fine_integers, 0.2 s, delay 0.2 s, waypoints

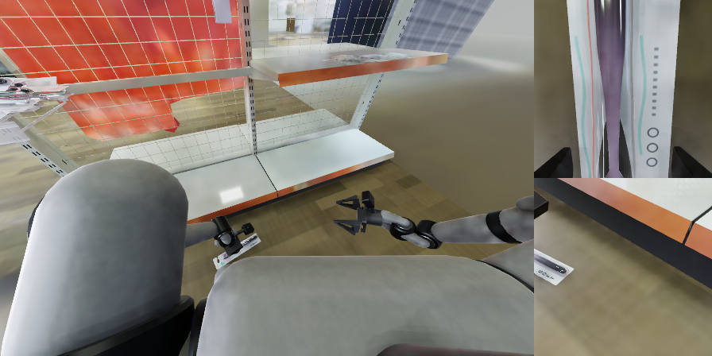R 392 -213 132, 38 87 -31, 92 -40 0, 89. L 344 208 -90, 5 -8 -100, -84 -55 0, 44. Base. Camera 64 61 660, 69 0 -72, -1 -100 0
39186,-21275,13153,-17738,-11636,-12859,8897,34357,20841,-9011,27174,-14719,1230,4358,0,0,0

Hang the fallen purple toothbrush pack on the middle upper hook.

39221,-21286,13163,-17788,-11652,-12874,8897,34460,20586,-10461,27149,-14812,1658,4529,5,2,4
